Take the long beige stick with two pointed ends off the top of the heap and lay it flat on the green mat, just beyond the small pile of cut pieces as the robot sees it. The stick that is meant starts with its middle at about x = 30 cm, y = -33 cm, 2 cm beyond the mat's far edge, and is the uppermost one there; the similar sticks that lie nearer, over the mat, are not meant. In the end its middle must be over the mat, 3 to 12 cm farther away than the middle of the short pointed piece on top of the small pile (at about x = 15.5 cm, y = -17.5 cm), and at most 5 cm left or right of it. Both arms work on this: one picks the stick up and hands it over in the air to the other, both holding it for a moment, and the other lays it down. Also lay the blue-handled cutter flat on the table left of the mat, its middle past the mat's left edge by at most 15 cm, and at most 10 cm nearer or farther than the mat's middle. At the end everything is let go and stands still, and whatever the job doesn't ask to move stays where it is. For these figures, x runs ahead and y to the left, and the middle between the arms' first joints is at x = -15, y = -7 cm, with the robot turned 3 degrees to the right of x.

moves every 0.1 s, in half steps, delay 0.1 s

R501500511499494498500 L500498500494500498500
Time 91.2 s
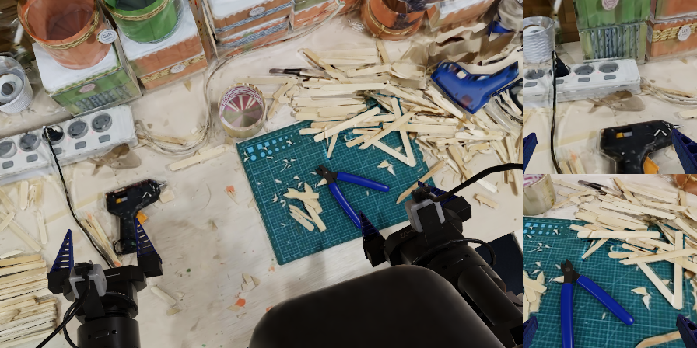C577 R555755298463558573590501544104e609693191 L443756288484527595599501517103e467708162

R500502519498488493500 L500496500486500498500
R502500540497478489493 L498488499476500497493
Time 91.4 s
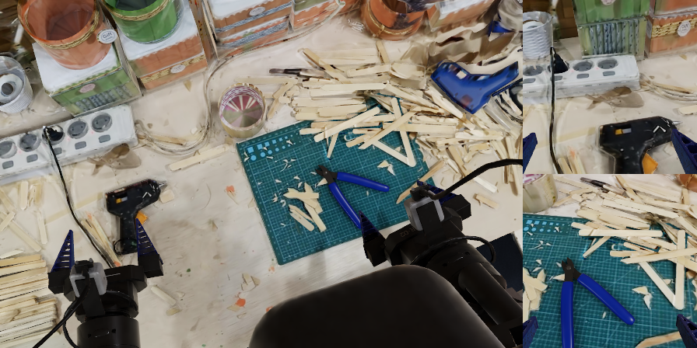C577 R555755300462559571588499548104e612694195 L443756288484532593599500516103e468708162

R500500554496472486493 L498484499468500494493
R505500566497468482488 L497478503466498494486
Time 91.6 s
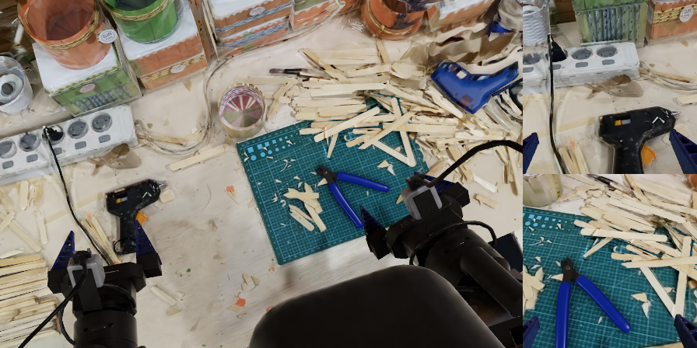C577 R555756304458563565582497557097e619696205 L444757287485545588599500516098e468709163

R503502564495466482491 L498476506466498496490
R507500567496466480486 L498476506464500495485e439526555
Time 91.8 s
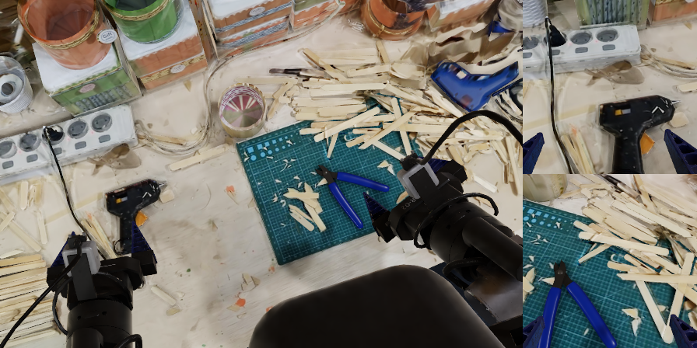C577 R555756310454567558574494567090e627696220 L444756287486557581599500517088e466712167

R505500566498466480491 L498474508464500493490e414526570
R505502566497468482487 L499474510466502496485
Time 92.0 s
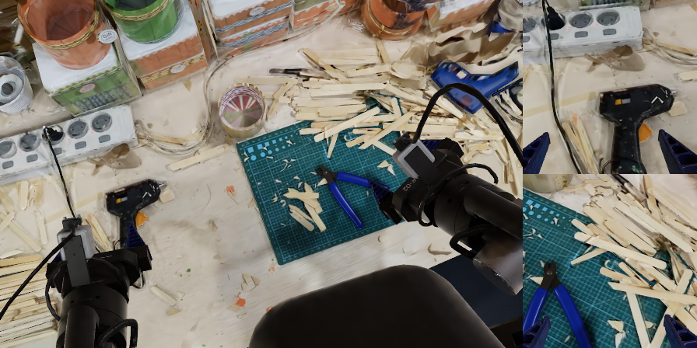C577 R555756316451571551565490576081e632693234 L443754287487569572598500518079e460715174

R506504562495468482491 L501476509466502494489
R507504565495468482486 L498478506466502496485
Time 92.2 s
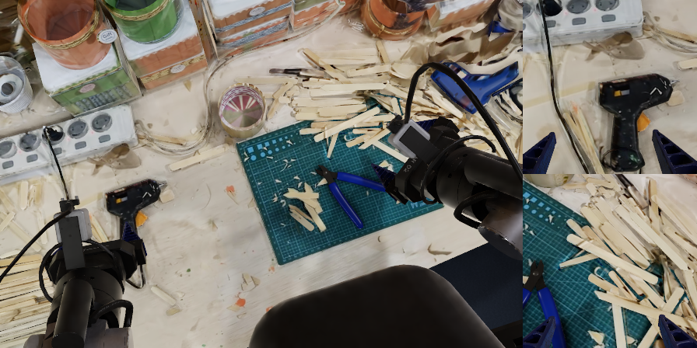C577 R556757322450575543554488583073e634690246 L444753286490578562599499517070e453717184

R507504565495468482490 L496480507464500495490
R507508565493468481487 L498484508466496494485e437488610
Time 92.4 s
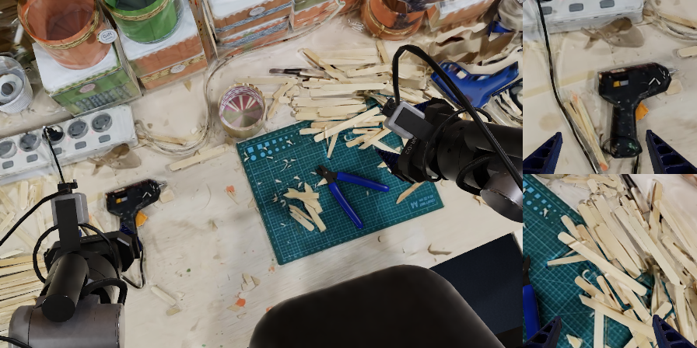C577 R556757328450579536543487589064e633686257 L444751286492586550599500517061e447718196

R507512565493468481491 L498484508469494493489e435474597
R507514565495470482485 L498492501476486489486
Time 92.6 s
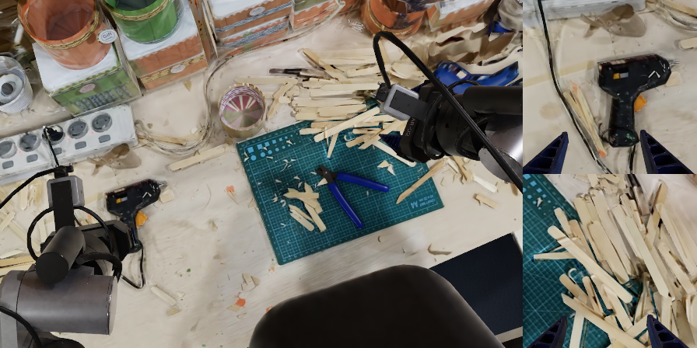C577 R556758334452583527530487594056e630684267 L444750286493592539598499520051e441716205

R506514556496474484489 L499494504487480488491
R501510538497482491494 L496500501492484491495e453470517
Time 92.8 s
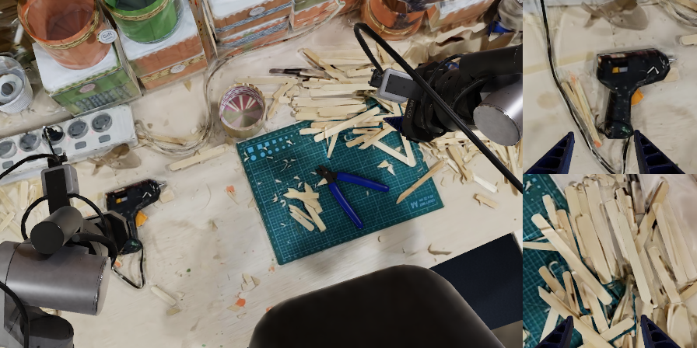C577 R557760340454586521519486597046e626684273 L444749287495594534596495528043e436713210

R501510530496486493490 L499500502494486492493e469478513
R500510527496486493490 L500500500494486492494
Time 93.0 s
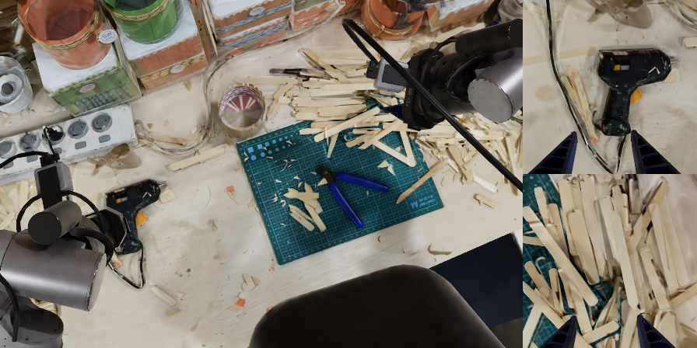C577 R558761343456588518513487598042e623684278 L443749287496595532594493533040e433710211

R500508527496488493495 L500500500495488494500
R500506521498490493500 L499500502497488495500e477482506
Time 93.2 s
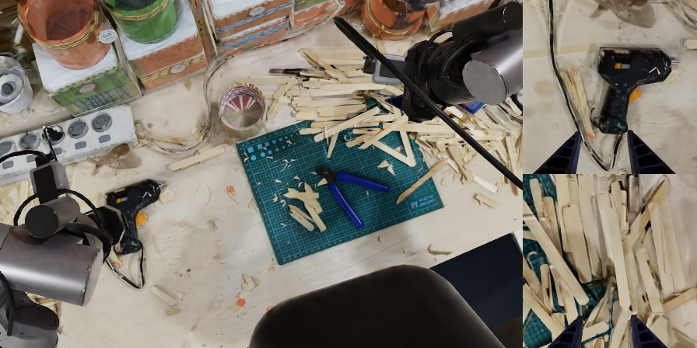C577 R558762346457589515508488599036e620685281 L444749287497595530592491537037e431709212

R499504516497492495500 L499500502497492495500e470476503
R499504510499494498500 L498500501499496498500
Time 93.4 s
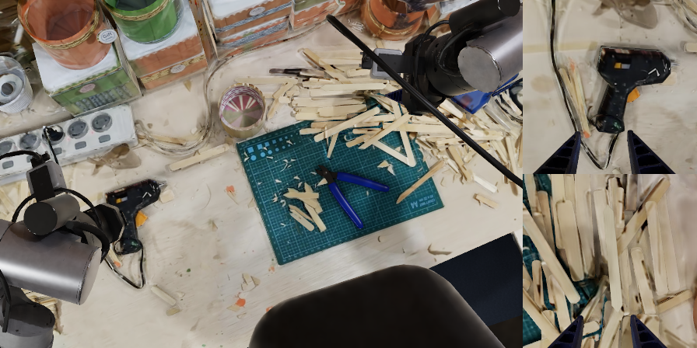C577 R558762347459590513505488599036e618685283 L443749287498596529591490541037e429708212

R499502510499496498490 L500500500499496498493
R500504508499496498490 L502500501497494497493e476478503
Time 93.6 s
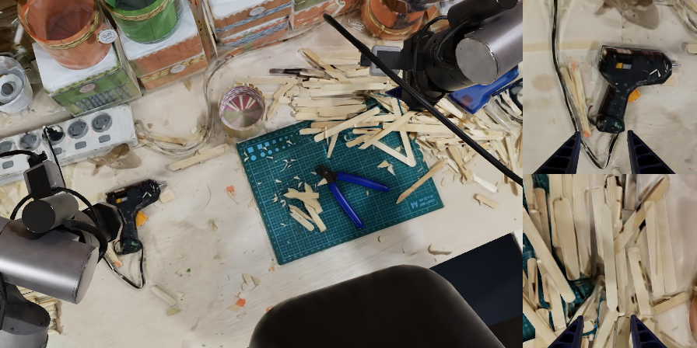C577 R558763348460591512503488599033e616685284 L443749287498596529590489542034e427706213

R498502512499494498494 L501498502497492497500e468470503
R499504510497494497500e486486519 L498498501499494498500
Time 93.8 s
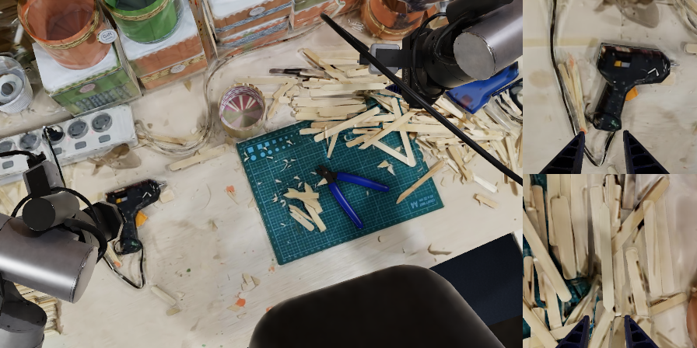C577 R558763349460591511501489599027e615684286 L443749287498596527589489545031e425704213

R498502508e490484518
R505502506 Le484484499
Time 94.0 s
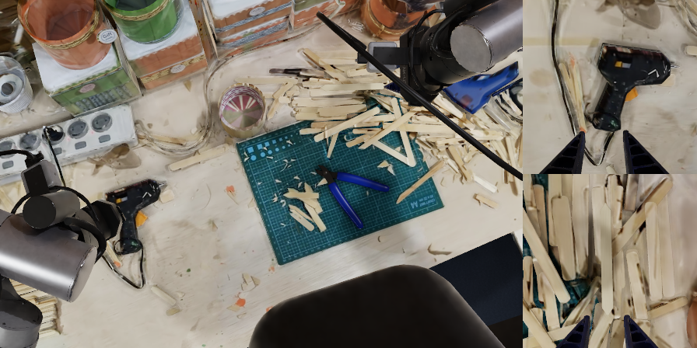C577 R557763350461591509499490599027e614683287 L444749287499596527588488546031e424703213

R503500503 Le484484499
hold
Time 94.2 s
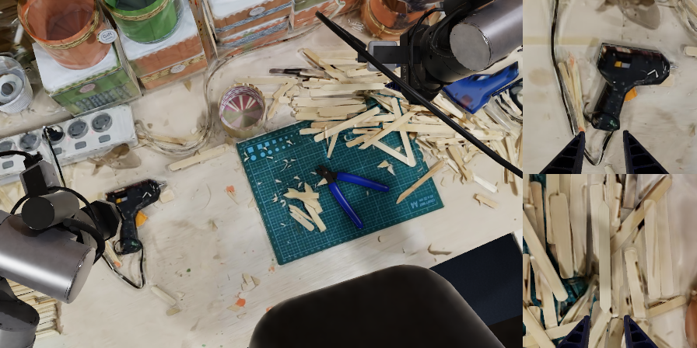C577 R558763350461592509499490599027e614683287 L443749287499596527588488546031e423702213

hold
hold
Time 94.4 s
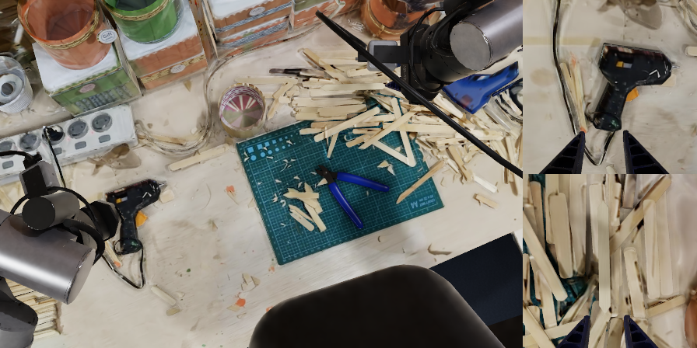C577 R558763350461592509499490599027e614683287 L444749287499596527588488546031e422701213

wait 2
R494512500 L507502504497492497500
R487526500 L517502507496486493500
R477546499 L530502511493478488500e496490526
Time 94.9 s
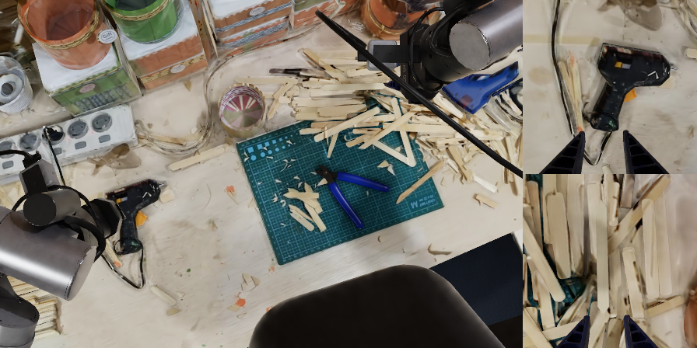C577 R557766350461591509500490599027e612684288 L445749288500597526585486551031e423701215

R475556501 L536504513490472484500e494486532
R477548499 L535502517492472485500
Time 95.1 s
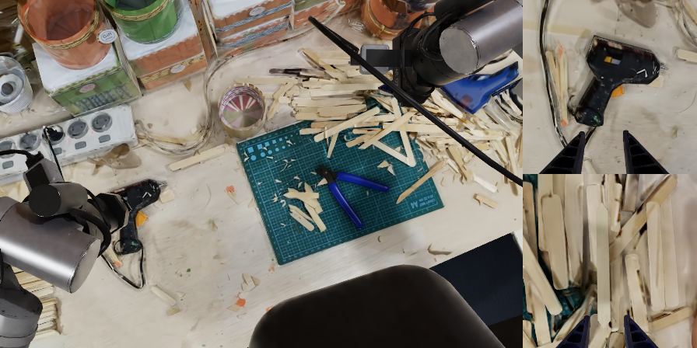C577 R554771351461591509499490599027e609686288 L449750289503597523578483560031e423701218

R485536502 L539504516491470483500
R491522503 L539504516491470483500e505494531
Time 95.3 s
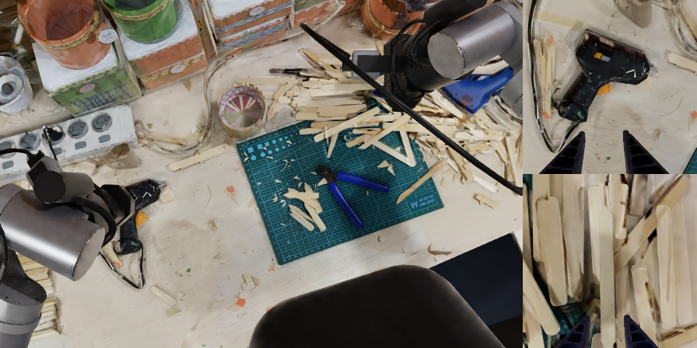C577 R552775351461591509500490599027e607688288 L453750290507598520570481569031e424701221

R494516500e493496508 L538502518490468484500e498486529
R496508501501498498473e498490508 L535502517490470486500
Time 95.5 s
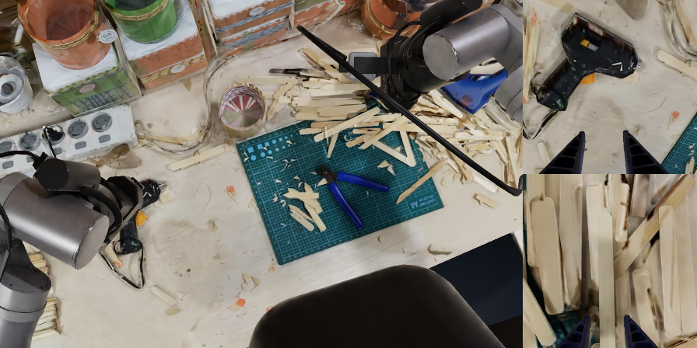C577 R551777351460591509500490599027e606688289 L457750292510598518559480578031e425701224

R502504501501498498473 L541502517491470483500
R499500502500500500486 L539504516491470483500e505496518
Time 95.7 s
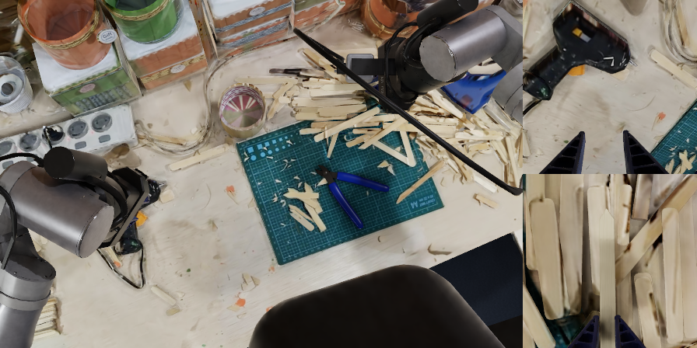C577 R551777351461592509498490599010e606688289 L461751294515598516549479585031e426700227

R500502500500502500491 L539502516491470483500e497488518
R498488499500500500491 L535504517492470485500
